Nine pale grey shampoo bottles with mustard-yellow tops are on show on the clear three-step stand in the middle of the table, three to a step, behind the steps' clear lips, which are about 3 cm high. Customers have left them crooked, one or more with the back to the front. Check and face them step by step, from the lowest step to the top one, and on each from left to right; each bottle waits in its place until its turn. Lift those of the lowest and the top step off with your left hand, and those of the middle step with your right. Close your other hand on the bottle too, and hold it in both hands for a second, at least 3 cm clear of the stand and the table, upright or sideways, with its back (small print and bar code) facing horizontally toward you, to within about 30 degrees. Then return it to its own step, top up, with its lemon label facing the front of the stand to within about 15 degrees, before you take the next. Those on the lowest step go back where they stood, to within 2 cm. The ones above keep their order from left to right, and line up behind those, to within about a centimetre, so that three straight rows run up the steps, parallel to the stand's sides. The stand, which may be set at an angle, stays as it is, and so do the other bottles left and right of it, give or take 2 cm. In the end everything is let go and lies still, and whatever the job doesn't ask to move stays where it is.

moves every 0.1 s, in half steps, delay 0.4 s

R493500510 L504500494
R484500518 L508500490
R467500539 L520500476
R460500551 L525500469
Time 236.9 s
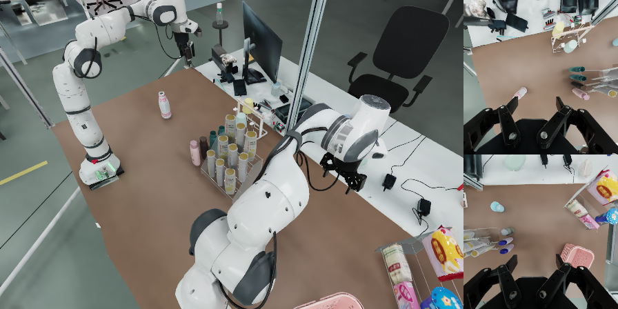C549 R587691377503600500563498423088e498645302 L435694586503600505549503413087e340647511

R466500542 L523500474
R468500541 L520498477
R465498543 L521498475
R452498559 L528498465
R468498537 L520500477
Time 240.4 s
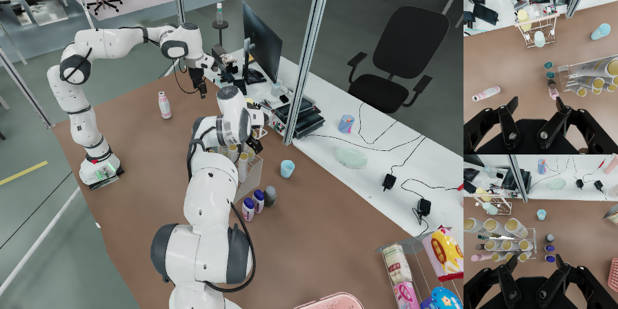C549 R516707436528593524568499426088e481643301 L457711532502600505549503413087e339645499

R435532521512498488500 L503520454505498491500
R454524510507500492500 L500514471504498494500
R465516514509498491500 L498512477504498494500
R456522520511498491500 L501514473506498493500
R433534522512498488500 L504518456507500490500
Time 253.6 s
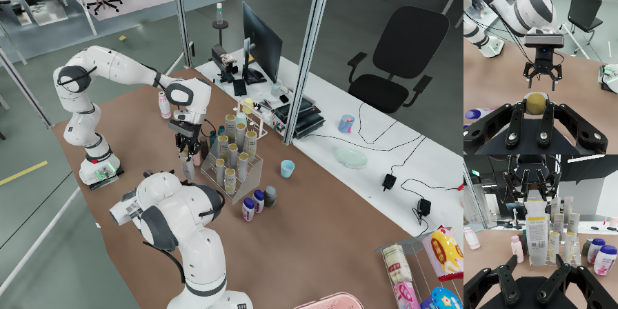C549 R439757438561523576578500437088e466657333 L444734444472585456416501554041e347648490

R512504517
R508504514500498500487
R508504514499498498487
R511506515500500500490
R510504513
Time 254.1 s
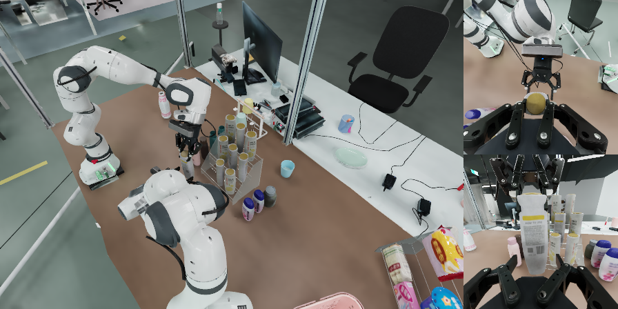C549 R445759444561523576578501437088e468659335 L444734444472585456416500554041e347648490

R505504511
R507504510
R508504512
R506502508500500500460
R502502504500500500460
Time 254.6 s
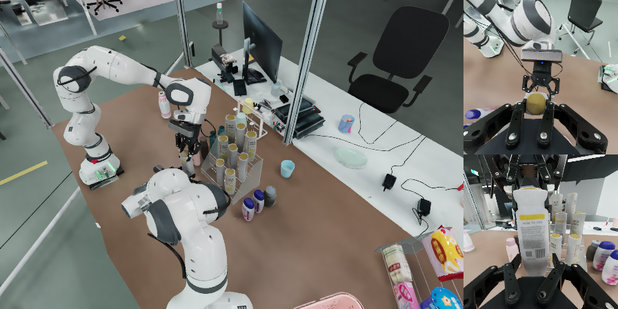C549 R447759447561522576578500437075e469660336 L444734444472585456416500554041e347648490

R498502501500498500460
R498500501500498500460
R502500499500500500460
R502500499500500500460
R502500499500500500460
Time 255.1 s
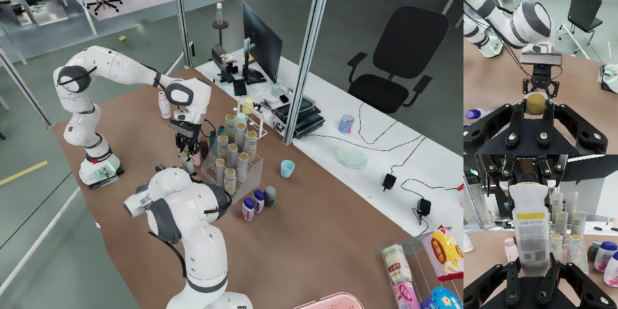C549 R449760449561522576578500437058e469660337 L444734444472585456416501554041e347648490

hold
hold
hold
hold
hold
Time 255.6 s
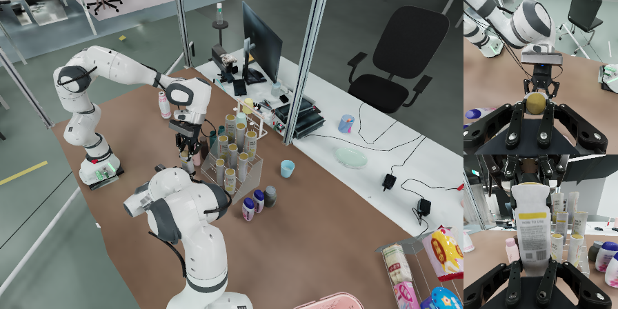C549 R448760449561522576578500438052e469660337 L444734444472585456416501554041e348648490

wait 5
R502500499500500500536
R502500499500500500536
R502500499500500500536
R496498502499500498528
R489496496500500500519 L504500500502490499490
R484496490500500500511 L504500498502482499490
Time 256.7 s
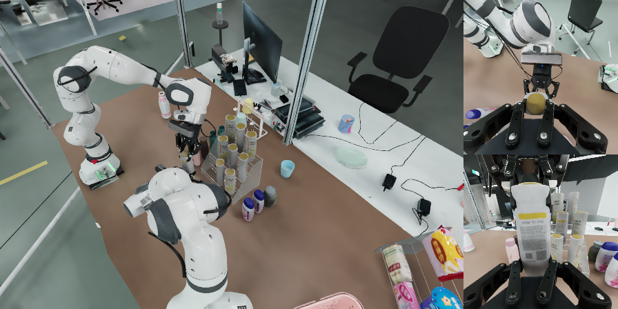C549 R449760449561522576578501438056e469660337 L444734444472585456416500554041e347648490

R477492473 L503500497499470498490
R468488460 L503500497499462498490
R463484453 L505502496499460498490
R464484455 L506502493499460498490
R477490469 L513500485499460498490
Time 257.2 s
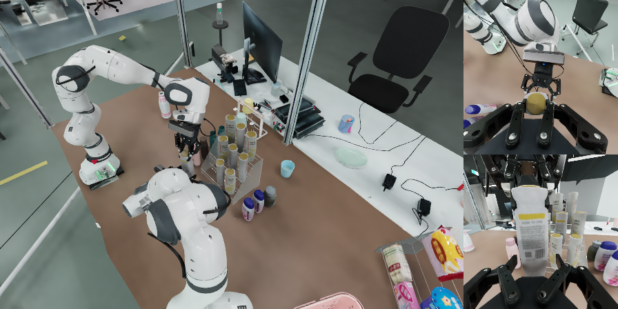C549 R447760447561522576578500437088e468660336 L444734444475585454411499546041e345647490

R486494480 L516500482499460498490
R495498494 L521500473500462500490
L525502473501460497490
L531502466501460497490
L533500463499460498490
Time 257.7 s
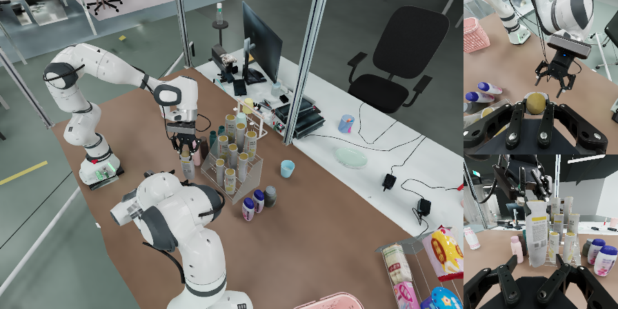C549 R439757438561522576578500437088e466657332 L446734443494585448401500512040e335644490

L535500462500460500490
L537500465499460498490
L533502472501460497490
L529502478502460499490
L528500494502460499490
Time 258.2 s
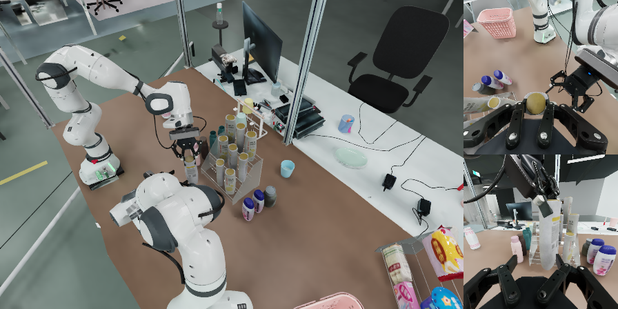C549 R439756437561522576578500437088e466657332 L453734435512585450403500476040e331643488

L529500500502460499490
L524502520502460499490
L522500529502462499490
L516498545501462497490
L510498555501460497490
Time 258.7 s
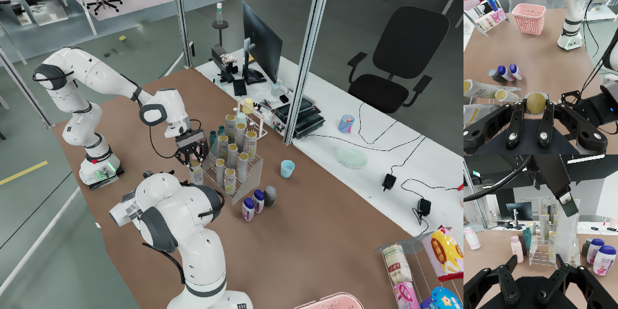C549 R439756437561522576578500437088e465657332 L460734430529586457418499442040e331643487

L502502561501460497490
L499506564502460499490
L495512571502462499490
L492516570502464499490
L493512547501476497490
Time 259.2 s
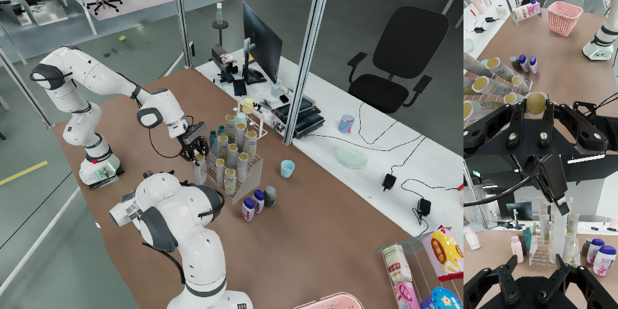C549 R439756437561522576578500437088e465657332 L464734441543586471444499417040e328642487

L499514545501474497490
L502518552499466498490
L502514543504476498490
L505512535504478498490
L510514531499468498490
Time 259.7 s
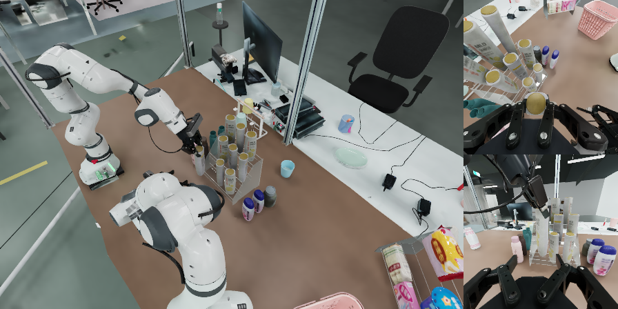C549 R439756437561522576578500437088e465657332 L462738457549586485472499404040e323642487

L519524546501460497490
L527528540501460497490
L535526524501462497490
L538524525502462499490
L537522523502462499490
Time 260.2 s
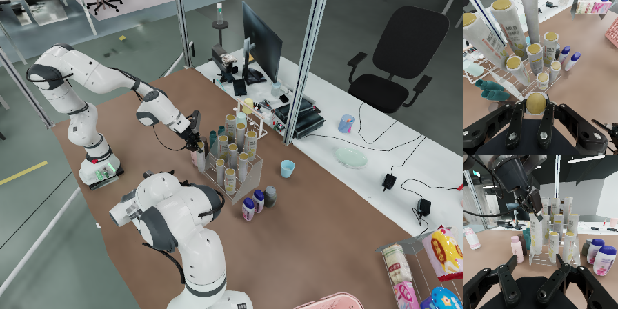C549 R439756437561522576578500437088e465657332 L462742467551586498496500400040e324642487

L533524518502462499490
L526522512501460497490
L522520510501460497490
L515530504500464500490
L512540501500468500490
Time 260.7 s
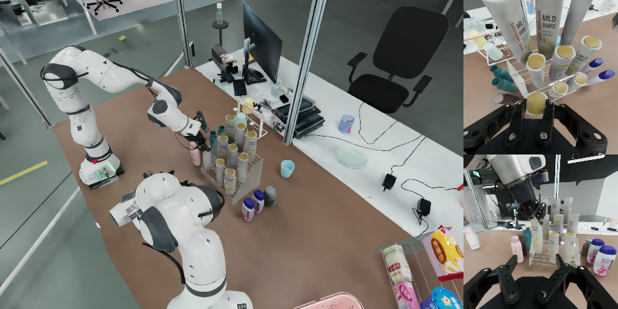C549 R439756437561522576578500437088e466657332 L469750477547586518535500407040e336644490

L507546497500482500490
L507538497501494497490
L505528497
L505522497499498498490
L504514494
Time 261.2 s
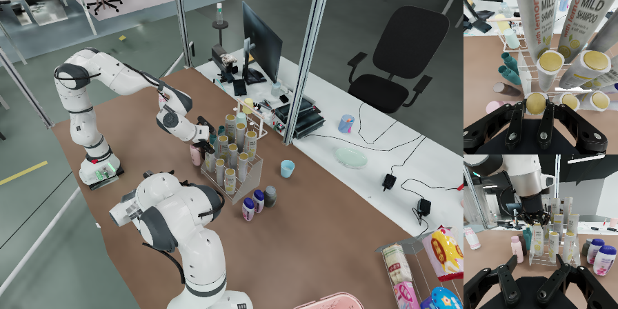C549 R439756437561522576578500437088e466657332 L472759480539586533564501423040e347647492

L506510495
L507510497
L505516496
L504518494
L506510495
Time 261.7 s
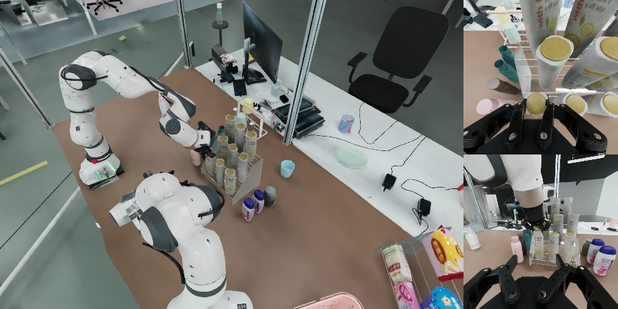C549 R439756437561522576578500437088e466657332 L472765480538586534566501425040e352649494

L505508496
L505510496
L506506495
L505502496
L505500496
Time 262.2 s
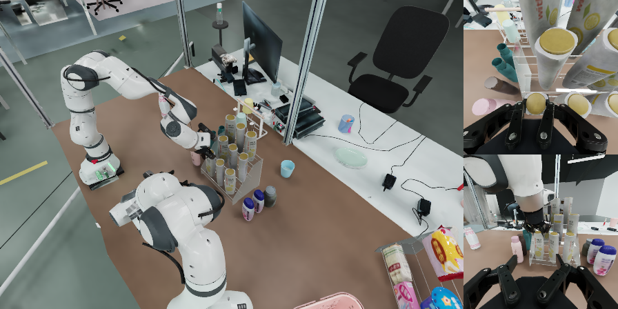C549 R439756437561522576578500437088e466657332 L472768480538586535566501425040e353650494

L504502494
L504502494
L504502494
L504500498
hold
hold
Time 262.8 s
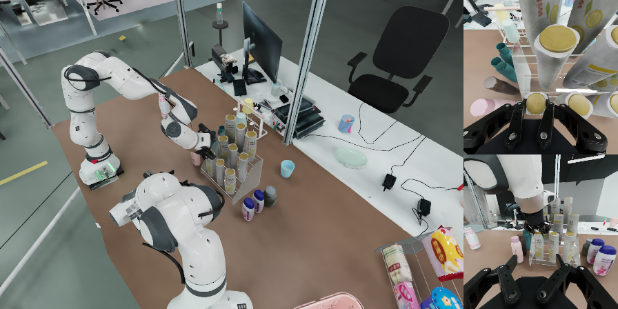C549 R439756437561522576578500437088e466657332 L472769480538586534566501425040e354651494

hold
hold
L499500498500500500522
L499500498500500500522
L499500498500500500522
L498500501500500500516
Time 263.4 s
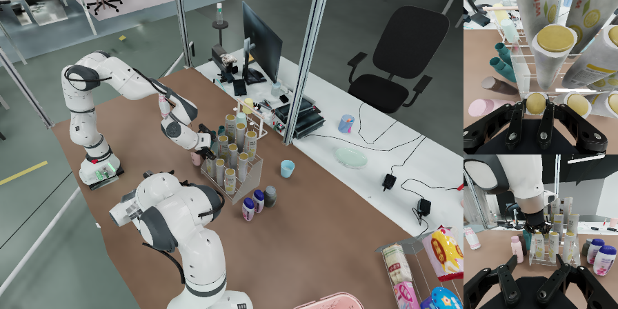C549 R439756437561522576578500437088e466657332 L473769479539586534566500425040e354651494

L491486495500500500507
L484470490
L481446478499502503500
L479436472500504504500
L485454476
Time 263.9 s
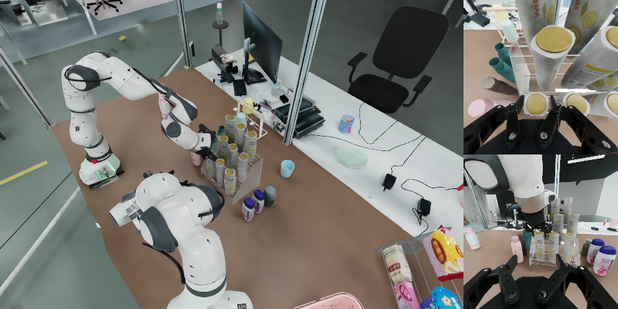C549 R439756437561522576578500437088e466657332 L473768479539586534566500425062e353650494

L507474468496508506500
L525492458493512508500
L525492464493508508500
L519496474496506506500
L516496473498506505500
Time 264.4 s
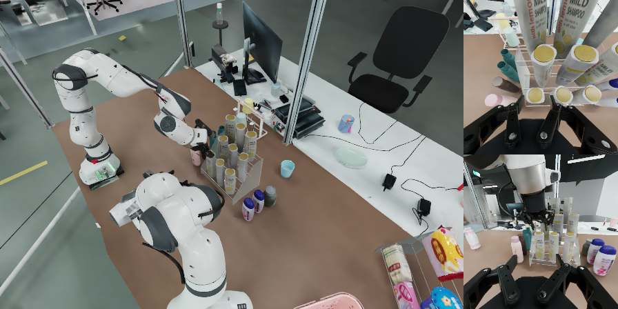C549 R439756437561522576578500437088e466657332 L470756473539586533563501423062e346647491

L522496472495506504500
L517500479498506505500
L512498483497504503500
L509498485497502503500
L504500489
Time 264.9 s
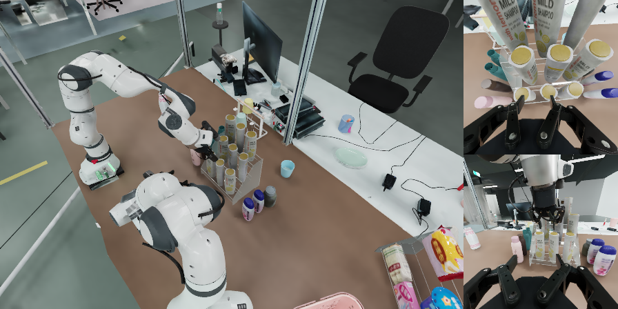C549 R439756437561522576578500437088e466657332 L476755465537589526558500418062e351649491

L505500491499504503500
L506500489499504503500
L509498487497504503500
L508500490498504505500
L504500494
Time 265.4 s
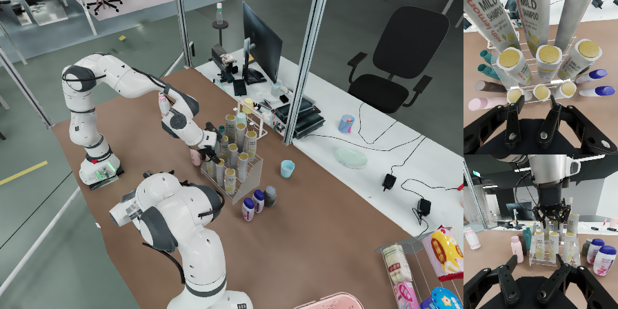C549 R439756437561522576578500437088e466657332 L479754462536590524555500417062e354651492

L500500496
L497500497
hold
hold
hold
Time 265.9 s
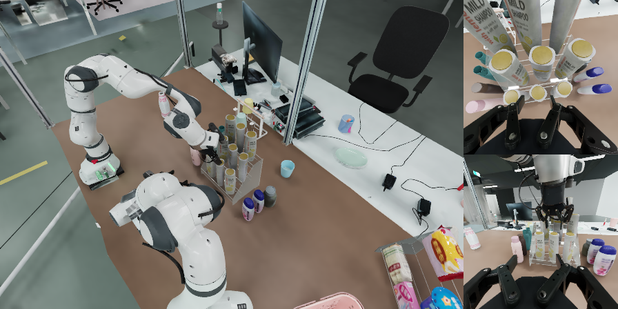C549 R439756437561522576578500437088e466657332 L481754460535591522553500415062e356652492

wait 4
L503514501
L506530504
L514544507
L519546507
L516536506
L512524503
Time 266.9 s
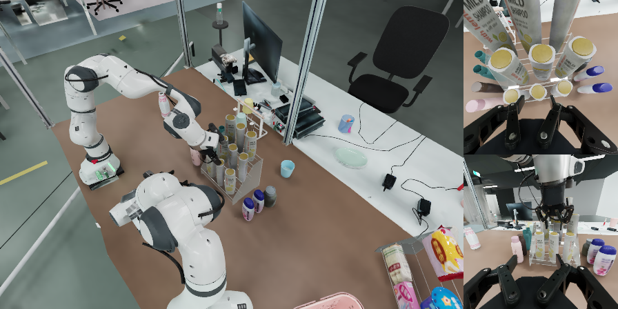C549 R439756437561522576578500437088e466657332 L480755460534592522553501415062e357652492

L512520503
L512518503
L512518503
L510514502
L510512502
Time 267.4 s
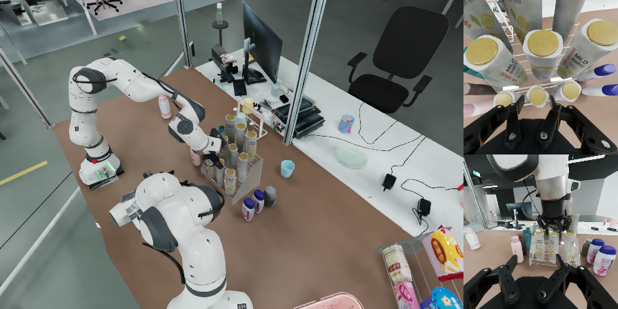C549 R439756437561522576578500437088e466657332 L482764462534592521553500415062e362655493

L509512500
L510514502
L509510500499500498460
L506504499499500498460
L504500498501500497460
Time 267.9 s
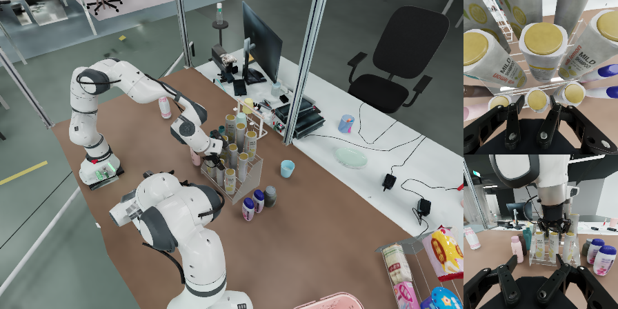C549 R439756437561522576578500437088e466657332 L484768463534592521553500415062e364657494

L502502499502500499460
L502502499502498499460
L503502501500498500460
L503502501500500500460
hold
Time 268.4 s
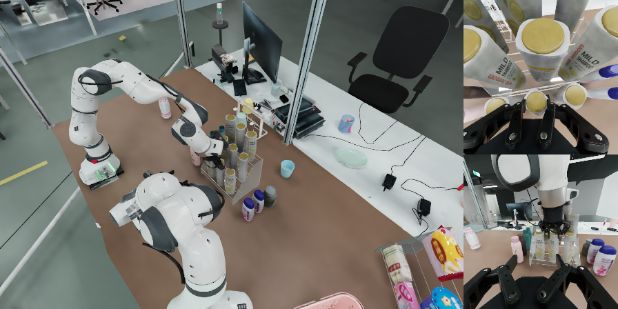C549 R439756437561522576578500437088e466657332 L485769463534592521553500415044e365658494

hold
hold
hold
hold
hold
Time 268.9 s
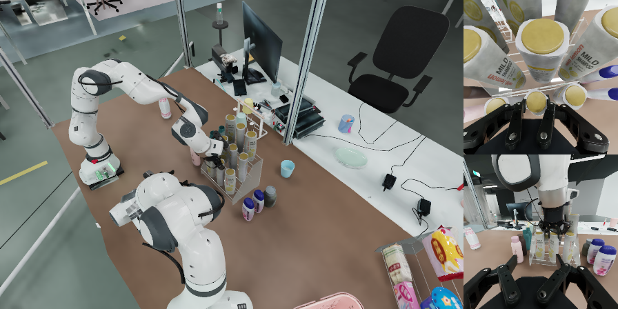C549 R439756437561522576578500437088e466657332 L485769463534591522553500415043e365658494

hold
L499488498
L499476498
L499446498
L498422501502504499490
L496430502
L493438499500512500490
L493438494498522501490
L492424497498522501490
L482422495502524499490
L476432482500530500490
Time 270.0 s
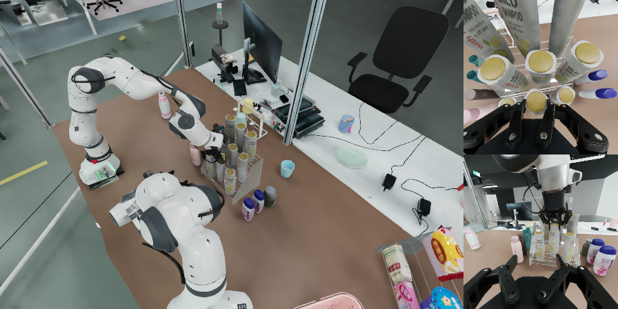C549 R439756437561522576578500437088e466657332 L485757463535591521550500414043e360654493

L480446485500524500490
R500502500 L474452486500526500490
R501502502 L468460473500534500490
L456470465497540499490
R499500503498500501500 L453482473500538500490
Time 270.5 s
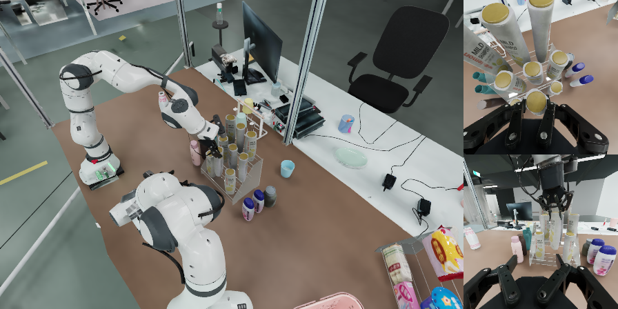C549 R439756437561522576578500437088e466657332 L484743460539591512531500405043e351649493

R499502503 L453496475500538500490
L453498475500538500490
L448492482499538498490
L444494484499538498490
L441494487499538498490
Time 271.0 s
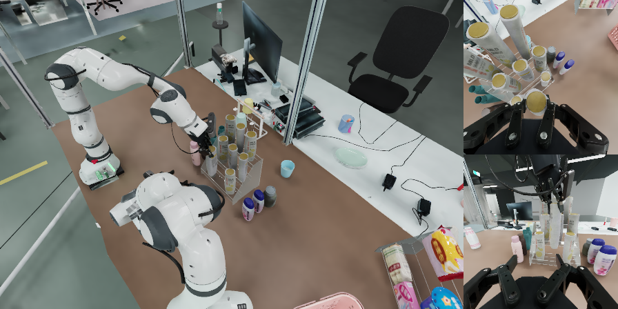C549 R439757437561523576578500437088e466657332 L475735453540592499497500400043e338645489

L440496488500538500490
L443494491500536500490
L452494491500532500490
L464494494499524498490
L471496494499522498490
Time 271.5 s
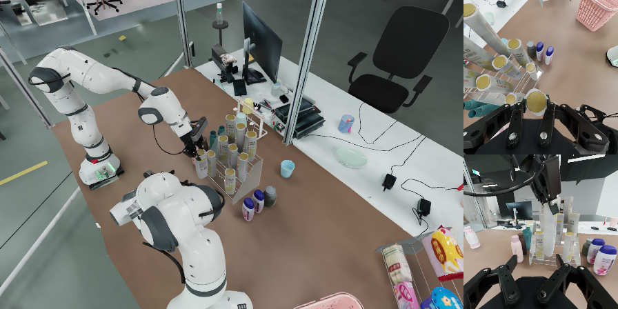C549 R439757438561523576578500437088e466657332 L462735448537592485463500407043e326642483

L474496496500522500490
L476494496498520501490
L481492498500516500490
L483492497499520498490
L480496496500526500490
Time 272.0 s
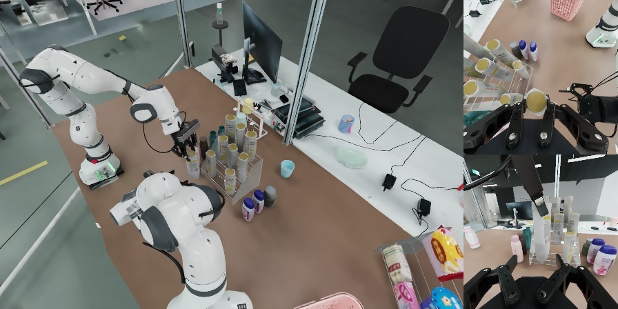C549 R439757438561523576578500437088e466657332 L452735446533591476440500420043e318642482

L483496497498524501490
L488494499500530500490
L493492494499536498490
L497494497498538501490
L499496498498538501490
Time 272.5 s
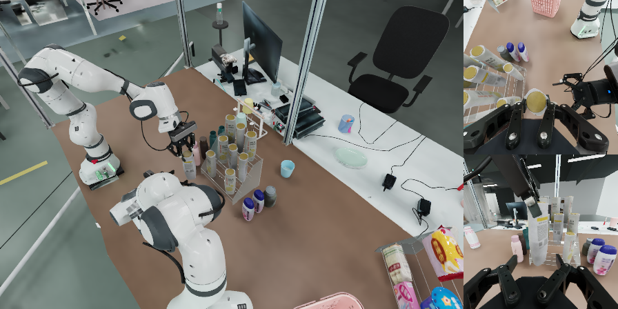C549 R439757438561523576578500437088e466657332 L448735446527592470426500433043e317642483

L497494495498538501490
L497492495498538501490
L497492497500540500490
L497494499500540500490
L497494499500530500490
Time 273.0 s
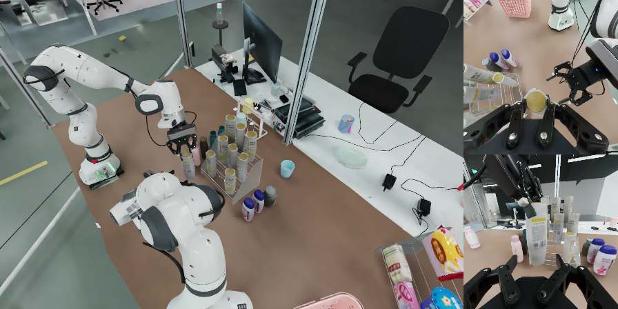C549 R439757438561523576578500437088e466657332 L447735446516592463408500460043e322642485

L497494499500522500490
L497492499500510500490
L497494497
L497496499
L497494497
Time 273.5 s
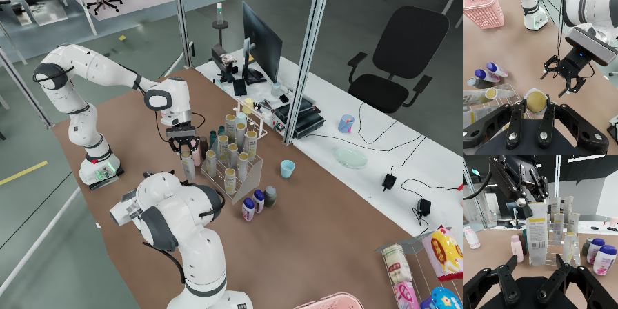C549 R439757438561523576578500437088e466657332 L447735445504591460401500489043e328642488

L497494497
L497494499
L497494499
L497496499
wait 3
R508502512
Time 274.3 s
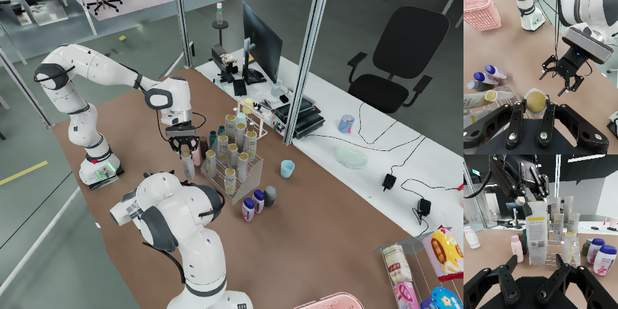C549 R439757438561523576578500437088e466657332 L446734445502591459400500494043e329642488

R516504521
R525510535
R527512534
R523510531
R514504520
R509504516500498500487
R508504514500498500487
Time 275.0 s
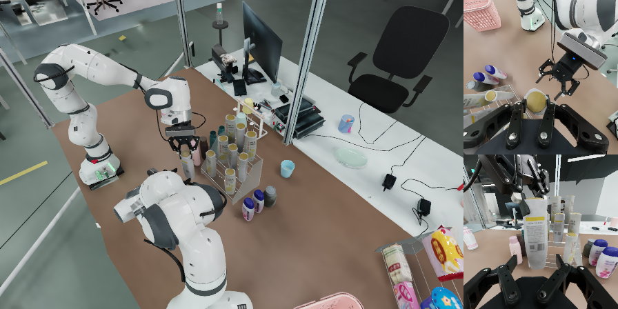C549 R443758442561523576578500437088e467658333 L446734445502591459400500494043e329642488

R511506515500498500490
R509504516
R506504513
R508504512
R508506512
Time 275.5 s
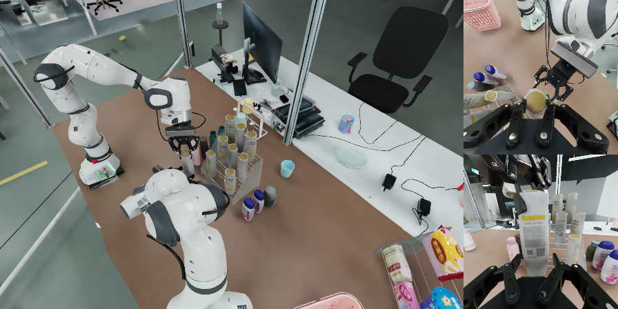C549 R447759447561523576578500438075e468659335 L446734445502591459400500494043e329642488

R506504508500500500460
R501502506500500500460
R499500503500500500460
R500500500500500500460
R500500500500500500460
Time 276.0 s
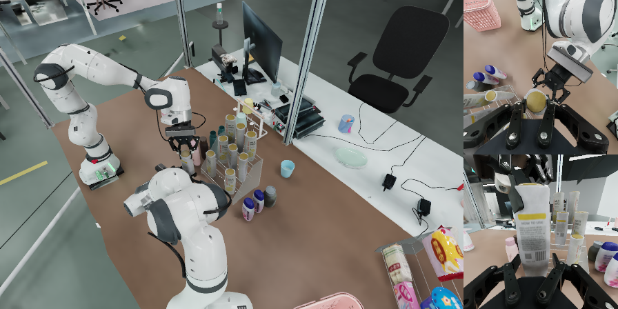C549 R449760449561523576578500438073e469660337 L446734445502591459400500494043e329642488

R500500500500500500460
R500500500500500500460
R500500500500500500460
hold
hold
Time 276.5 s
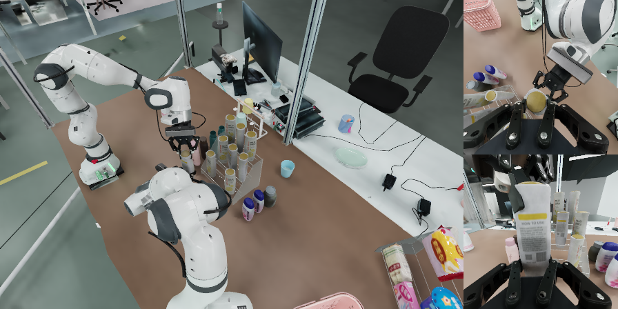C549 R449760450561523576578500438052e469660337 L446734445502591459400500494043e329642488

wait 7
R500500500500500500536
R500500500500500500536
R500500500500500500536
R499500498500500500528
R495498494500500500520 L501500502500492500490
